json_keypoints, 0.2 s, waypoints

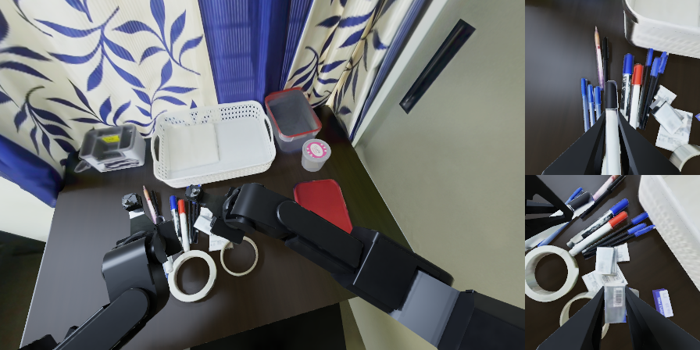R 380 118 63, 14 44 -88, 95 -32 0, 27. L 345 259 57, 45 22 -87, 41 -91 -2, 17. Base. Camera 220 24 553, 50 0 -86, 0 -100 0
{"right": {"points": [362.8, 64.5, 169.3, 357.9, 125.2, 63.3, 402.3, 110.4, 63.1]}, "left": {"points": [291.4, 232.0, 160.6, 353.0, 242.0, 56.4, 337.7, 275.4, 57.1]}, "base": [0.0, 0.0, 0.000]}

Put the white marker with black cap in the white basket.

{"right": {"points": [360.3, 52.6, 199.9, 364.6, 124.2, 102.1, 397.9, 112.7, 101.5]}, "left": {"points": [290.4, 229.9, 199.3, 357.2, 250.7, 101.3, 349.2, 269.9, 102.1]}}
